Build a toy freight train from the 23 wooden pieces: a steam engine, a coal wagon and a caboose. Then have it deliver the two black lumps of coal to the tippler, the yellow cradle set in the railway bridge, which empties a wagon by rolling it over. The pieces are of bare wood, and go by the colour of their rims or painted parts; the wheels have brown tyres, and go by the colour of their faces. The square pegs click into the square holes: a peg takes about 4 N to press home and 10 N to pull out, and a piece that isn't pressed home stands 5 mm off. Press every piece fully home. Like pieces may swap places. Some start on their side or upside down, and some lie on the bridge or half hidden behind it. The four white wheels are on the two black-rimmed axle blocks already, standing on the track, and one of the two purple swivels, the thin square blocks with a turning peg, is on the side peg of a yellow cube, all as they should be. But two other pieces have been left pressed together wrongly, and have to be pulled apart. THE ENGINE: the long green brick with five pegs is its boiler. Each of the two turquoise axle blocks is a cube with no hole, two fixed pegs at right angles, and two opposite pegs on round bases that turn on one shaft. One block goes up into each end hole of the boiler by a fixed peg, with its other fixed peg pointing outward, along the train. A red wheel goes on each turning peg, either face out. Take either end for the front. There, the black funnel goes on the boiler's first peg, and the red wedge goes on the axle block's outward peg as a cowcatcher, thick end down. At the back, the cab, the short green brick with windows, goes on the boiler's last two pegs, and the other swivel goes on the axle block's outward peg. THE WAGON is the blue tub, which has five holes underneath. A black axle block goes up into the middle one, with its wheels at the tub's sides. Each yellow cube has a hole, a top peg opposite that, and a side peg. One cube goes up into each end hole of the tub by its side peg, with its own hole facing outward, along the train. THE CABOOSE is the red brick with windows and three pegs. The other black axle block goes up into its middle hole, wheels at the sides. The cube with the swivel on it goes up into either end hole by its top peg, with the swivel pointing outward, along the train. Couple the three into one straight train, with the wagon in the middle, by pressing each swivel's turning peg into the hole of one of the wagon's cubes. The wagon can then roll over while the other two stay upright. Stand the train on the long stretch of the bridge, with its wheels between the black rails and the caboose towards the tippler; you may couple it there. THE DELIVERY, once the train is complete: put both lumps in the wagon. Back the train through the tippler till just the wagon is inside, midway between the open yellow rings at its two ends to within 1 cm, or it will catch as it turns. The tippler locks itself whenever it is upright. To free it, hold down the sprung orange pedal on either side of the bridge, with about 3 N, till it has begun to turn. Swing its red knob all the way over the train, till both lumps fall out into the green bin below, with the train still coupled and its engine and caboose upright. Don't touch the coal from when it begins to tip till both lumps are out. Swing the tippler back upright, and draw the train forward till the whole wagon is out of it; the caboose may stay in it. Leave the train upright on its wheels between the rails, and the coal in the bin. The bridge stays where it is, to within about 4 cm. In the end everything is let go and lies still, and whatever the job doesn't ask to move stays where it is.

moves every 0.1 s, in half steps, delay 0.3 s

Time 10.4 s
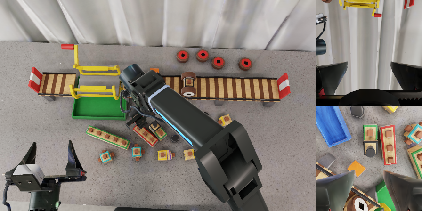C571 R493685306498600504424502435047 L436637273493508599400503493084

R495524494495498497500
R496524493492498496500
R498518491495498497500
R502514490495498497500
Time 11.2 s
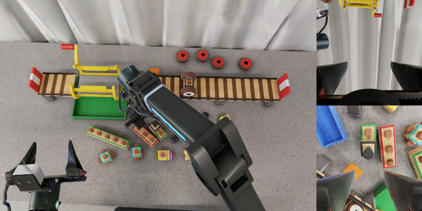C571 R491689306500600501425500434047 L436637273493508599400503493084

R502508493
R499504496
R500502497
hold
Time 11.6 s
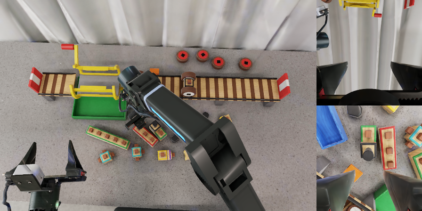C571 R491690306500600500425500434047 L436637273493508599400503493084

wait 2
R514506488
R525512477
R522522482
R507524496504500505500
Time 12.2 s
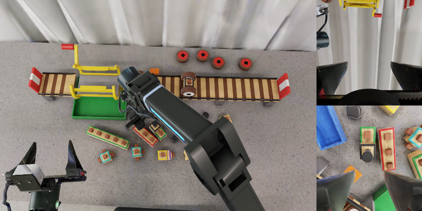C571 R492691305501600499425500434047 L436637273493508599400503493084

R503526500504500505500
R501518502
R501514504
R499514506
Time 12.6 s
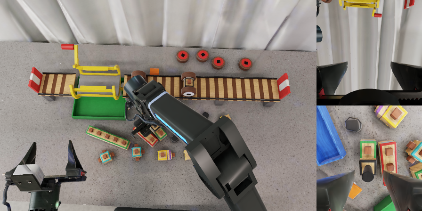C571 R496696301502600498425500434047 L436637273493508599400503493084

R500518503
R500518503
R500516503
R500516503
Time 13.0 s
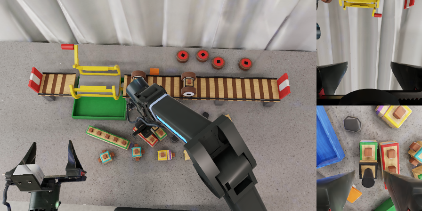C571 R496699301500600499425499434047 L436637273493508599400503493084

R498512501
R498508501
hold
R500502503501502502460
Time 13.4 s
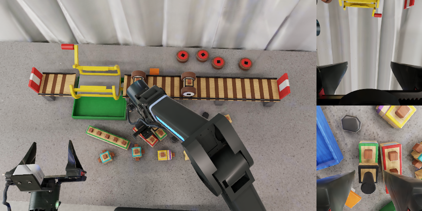C571 R496702301500600499425499434047 L436637273493508599400503493084

R500502500500502500460
R500500500500502500467
R500500500500500500470
R500500500500500500470
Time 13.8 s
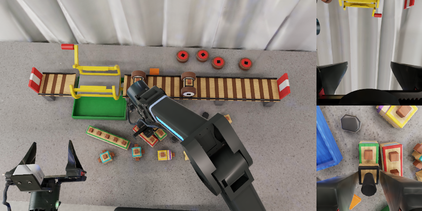C571 R496703301500600499425499434032 L436637273493508599400503493084

R500500500500500500470
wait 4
R501478502 L520488509501512502500
R501456502501498502490 L541478518504526505500
R506438501505494506490 L560464525506538508500
R508430504509490511490 L567450528512542508500
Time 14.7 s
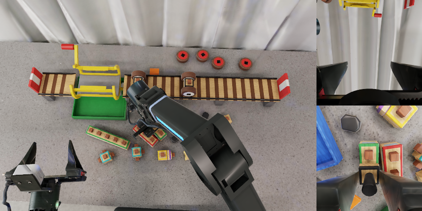C571 R496703301500600499425499434031 L437637274494508599400503493084

R514434504514482517490 L570442528515542508462
R517438504518476522490 L571438526518544509462
R519438507522472526490 L571444526518544509475
R518438509524470529490 L570450525518544509494
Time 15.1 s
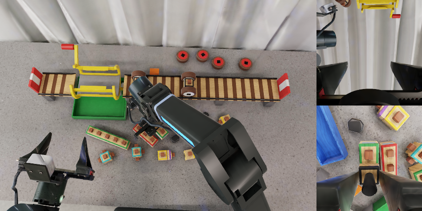C571 R498693300497600501428498431031 L446637278515510598401500515077

R518436509524468529490 L568458522518544509500
R516436507526468528490 L566462520519544507500
R516434507527468529490 L568468519519544510500
R517434504526468531490 L568472519519544510500
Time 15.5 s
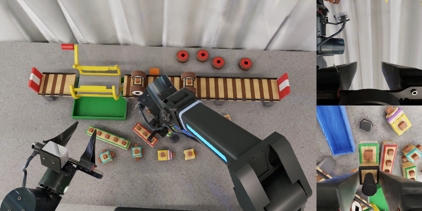C571 R503683300481598510439496421031 L459632283540506591409495540047

R515434506526466531490 L566474523517544512500
R515434503527466529490 L566478526515544511500
R517432502527466529490 L567480528513544513500
R516432500527466529490 L567486528512544514500
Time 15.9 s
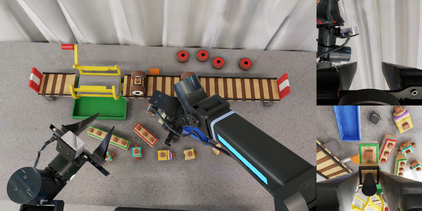C571 R507672300462591518455498411031 L470631286563504578423487563047

R516432500526466531490 L569494526512542511500
R516432497526464531490 L567502525510542509500
R517432496527464529490 L565506522512544508500
R518432490526464528490 L563508520512544508500
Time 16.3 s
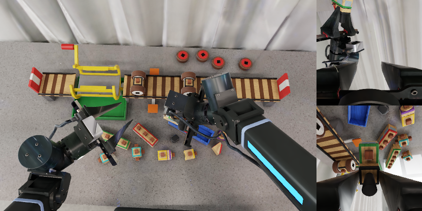C571 R512662300443579521471505404031 L482630291581505558444479580047

R518432490524466529490 L562516516509544505500
R518434490523468528490 L557518512508540504500
R508452491517476520490 L536512506507526502500
R507458489515480518490 L531510506506520501500
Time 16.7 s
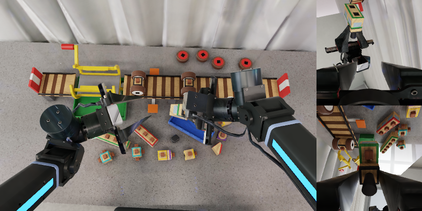C571 R516651300427565519488515402031 L494632295593507535468472590047

R508460491513480518490 L532508507506520501500
R509460492513482518490 L532510507504520499500
R504472492509488514490 L521504503504514499500
R501476492506490511490 L518500503502508499500
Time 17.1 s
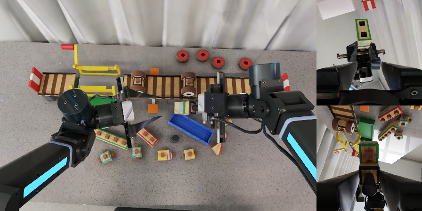C571 R519643300417554514499524403031 L501636296598507520483469593047

R502476496506490511490 L519496505503506500500
R502474496506492511490 L521498506
R502476493506492511490 L519502510500504500500
R503476495506492511490 L519502510
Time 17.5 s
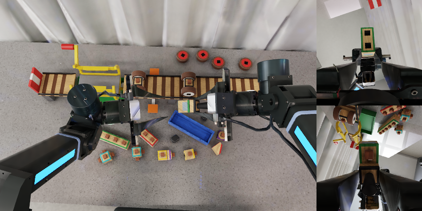C571 R520640299413549511504529404031 L504637296599507513490467594047

R503476495506492511490 L519500510502504499500
R501480494504494507490 L515498508
R498484494502496506490 L509498508
R497488497499498506490 L505496506
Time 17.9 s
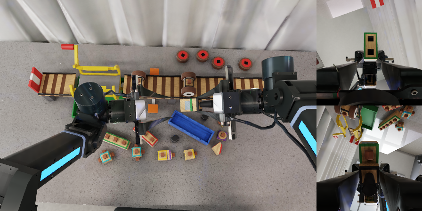C571 R522637299411545509506532406031 L508638297599507511492467594047

R497490497 L504496507
R497490497 L504498507
R497488497 L504500505
R497490497
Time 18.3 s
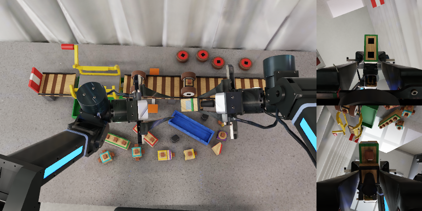C571 R522636299411544509508534406031 L508638297599506510493466594047

R499494498
R499496498
hold
hold
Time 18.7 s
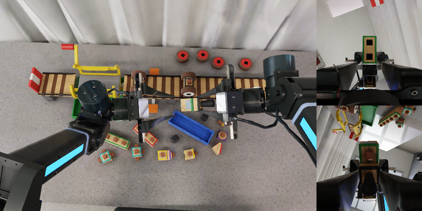C571 R522635299410542508507533406031 L509638298599506510493466594047

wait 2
L516500500
L528500503500498503500
L527500504
L521502506
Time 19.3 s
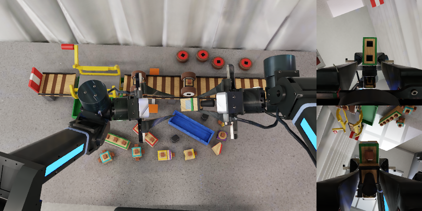C571 R522635299410542508507534406031 L509638298599506509493466594047

L518502506
L518500506
L515498506
L512498505
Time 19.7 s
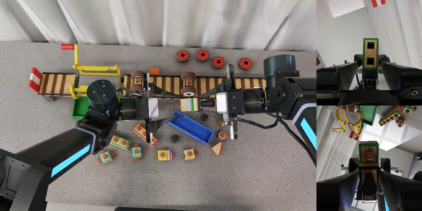C571 R522635299410542508507534406031 L514638298599508509494467594047

L512500505
L512500505
L509498505
L504498505
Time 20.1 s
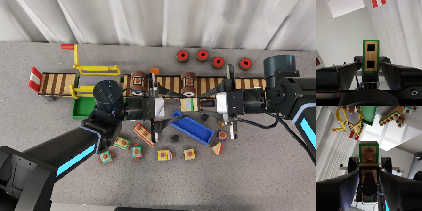C571 R522635299410542508507534406031 L517639298599508509494467594047

L501498504
L500498503502498499460
L500498503502498499460
L500498503502500499466
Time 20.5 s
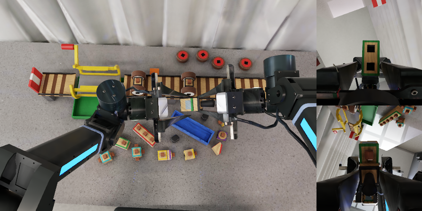C571 R521635299410542508507534406031 L519639298599508509494467594047

L500500500502500499469
L500500500502500499469
L500498500500500500469
hold
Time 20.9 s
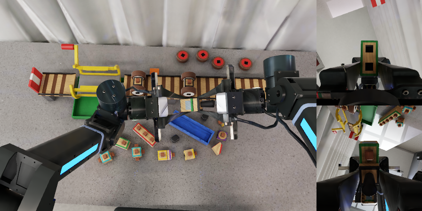C571 R521635299410542508507533406031 L519639298599507510493466594031

hold
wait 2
R504498502 L495504504498498501490
R507498502502502499490 L491508508498496501490
R508498504 L488510510497494503490
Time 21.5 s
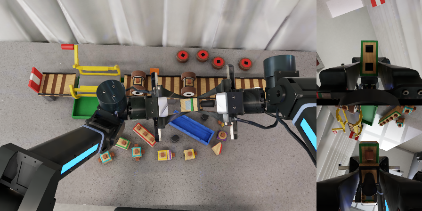C571 R521635299410542508507533406031 L519638299599507510493466594031

R509498505 L486512512496494501490
R512498505 L483514514494492502490
R514498507499500498490 L479516515494492502490
R518498509500506500490 L476522518491490505490
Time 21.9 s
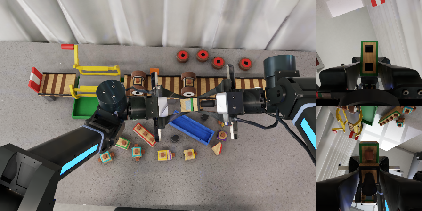C571 R521635299410542508508534406031 L519638298599507510493466594031

R520498509504514502490 L473526520491488505490
R523498512505514496490 L471528524489486506490
R527496517502510490490 L469530531489482506490
R527498517501508489490 L469530531488482505490
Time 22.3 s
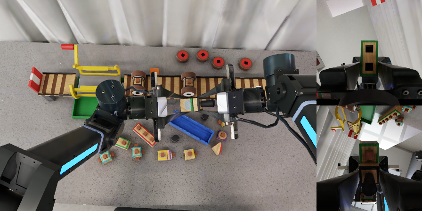C571 R521634298409541507508534406031 L519638298599507509494466594031

R516502507502502499490 L478524524491486505490
R508508501498498507490 L492510506497496503490
R507506502498498507490 L492510506
R504504502499500498490 L494506505
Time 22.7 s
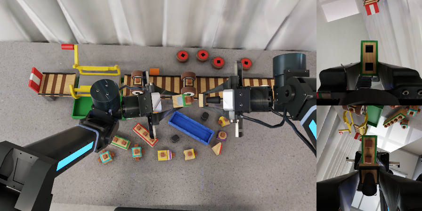C571 R525633301410542513503536407031 L514642302598510517486470595031

R501502502499502493490 L497504503
R503506500499502493490 L497504503
R504508502498504494490 L497504503
R504510502498502494490 L497502503
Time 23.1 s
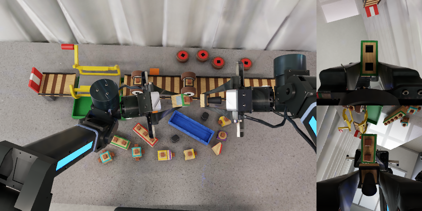C571 R525633301409539512503536407031 L513643303598511518486472595031

R505508503498502494490
R504508502
R503508500
R503506500
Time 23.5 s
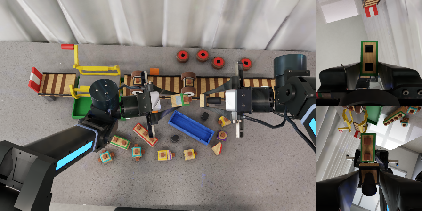C571 R525633301409540512503536407031 L513643303598511519485472595031

hold
hold
hold
hold
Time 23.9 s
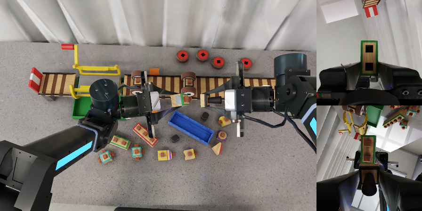C571 R526633301410542513504536407031 L513643303598511519485472595031

hold
L474514490496492501490
L449528483491486502490
L446524485491484502490
L446518485496484501490
L442520480494482502490
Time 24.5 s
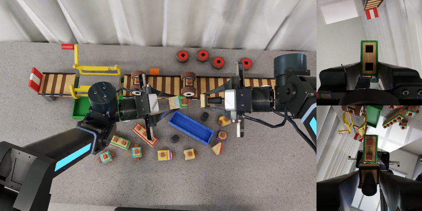C571 R526634301410542512504535406031 L510646302597513521483474595031

L437524480494482502490
L438524481494480502490
L438526479494480502490
L437526480494482502490
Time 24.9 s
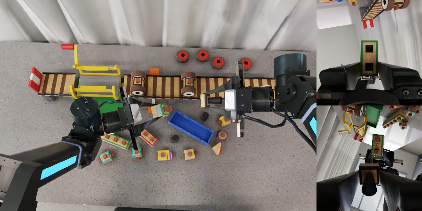C571 R526634301410542512504535406031 L498652298593517531472480594031

L460512489497488503490
L460512486497490503490
L449520480494486502490
L437530474491482502490
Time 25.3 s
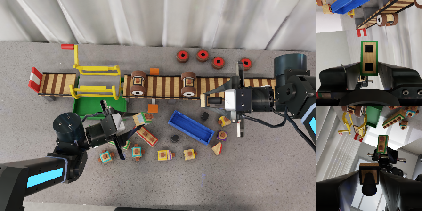C571 R526634301410542512504535406031 L487657294589521541461485591031

L463514481496492501490
L463512484498492501490
L451518478497488503490
L439528473493484504490
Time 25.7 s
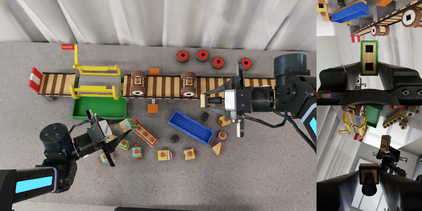C571 R526634301410542512504535406031 L476662291583526550451489587031

L463516481497492503490
L465516480496494501490
L454520476496490501490
L442528470493484501490
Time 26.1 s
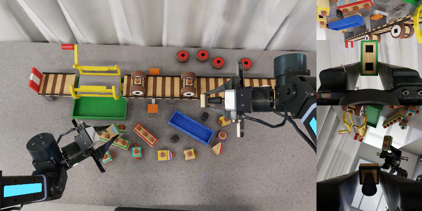C571 R526634301410542512504535406031 L466667287576530557443491581031

L468516480496492501490
L466516481496494501490
L452522477496490501490
L440528472493484501490
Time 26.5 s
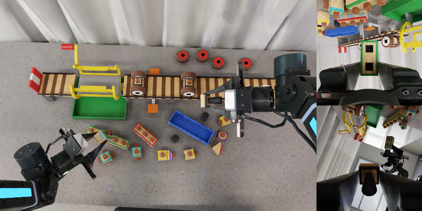C571 R526634301410542512504535406031 L457672284570534563435494576031

L468516480497494500490
L469514479497494500490
L455518477496490501490
L443526475493484501490
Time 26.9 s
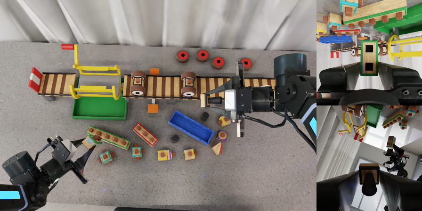C571 R526634301410542512504535406031 L447677280563539568428496569031

L443528472493484501490
L441528473493484501490
L445526475494486502490
L455526477494490502490
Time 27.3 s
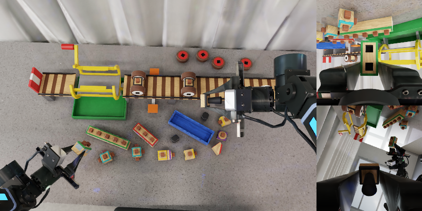C571 R526634301410542512504535406031 L437682276555543571421499561031

L466524481496492501490
L474520485497494500490
L480516488497494500490
L491506495
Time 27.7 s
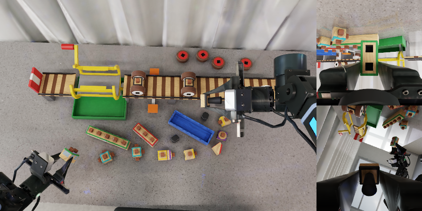C571 R526634301410542512504535406031 L427687272547547574416500554031

L497508497
L499510498
L499512498
L497510500502498499490
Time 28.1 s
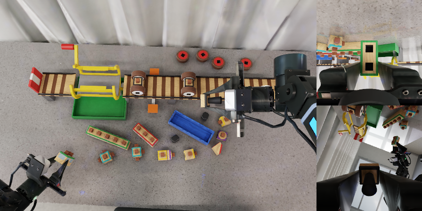C571 R526634301410542512504535406031 L422691270543550575413500550031

L497510500
L497510500
L499506498
hold
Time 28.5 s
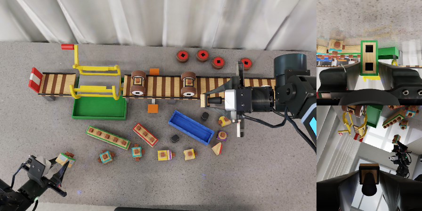C571 R526634301410542512504535406031 L422694269543550575413501549031

L503496500
L504496502
L504496502
L506496501
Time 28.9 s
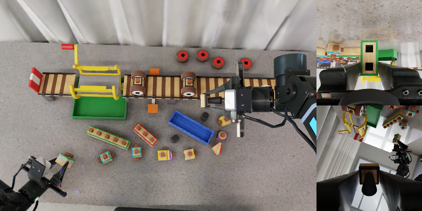C571 R526634301410542512504535406031 L421695269542550575413501549031

L503496500
L503496500
L501496502
hold
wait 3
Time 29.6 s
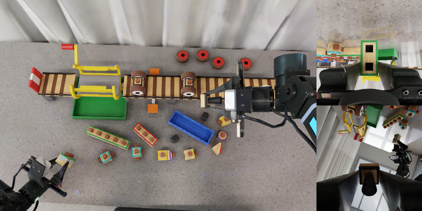C571 R526634301410542512504535406031 L421695269543550575413501549031

L500508500
L500514500
L502518499
L497512500
L497512500
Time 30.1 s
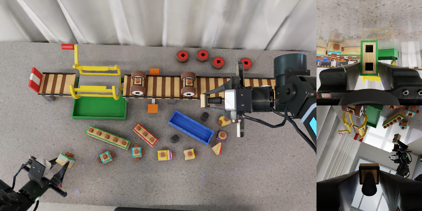C571 R526634301410542512504535406031 L421696269543549575413502549031

L497514500
L500514500
L500510500
L498508501
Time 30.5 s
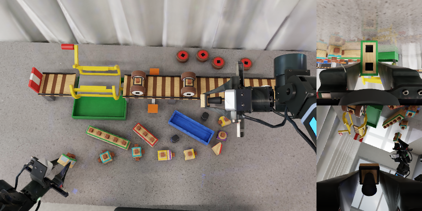C571 R526634301410542512504535406031 L422698269544549575413502549031

L500506500
hold
hold
hold
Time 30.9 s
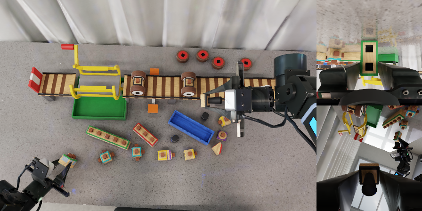C571 R526634301410542512504535406031 L421700269543549575413501549031

L502502499500498500516
L502502499500498500516
L500502500500500500514
L499500498
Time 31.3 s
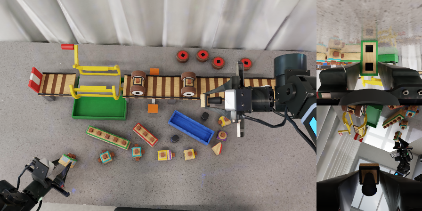C571 R526634301410542512504535406031 L421700269543549576413501549031

hold
hold
hold
hold
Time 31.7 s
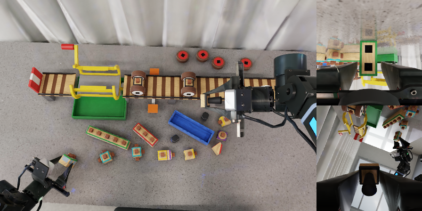C571 R526634301410542512504535406031 L421700269543549576413500549045

hold
R518524493501498489490 L497498497
R537548488502496477490 L495496494
R534546488501498479490 L495496494
R536546483501496476490 L498496494
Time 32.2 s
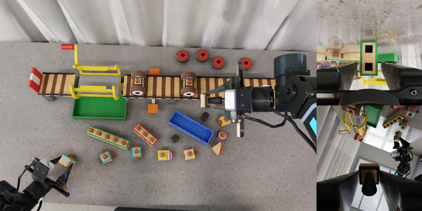C571 R526634301410543512504535407031 L421700269543549576413500549045

R542552481501494473490 L499496496
R542552481500494474490 L497498497
R542556478498492473490 L497498497
R545558479500492472490 L496498495
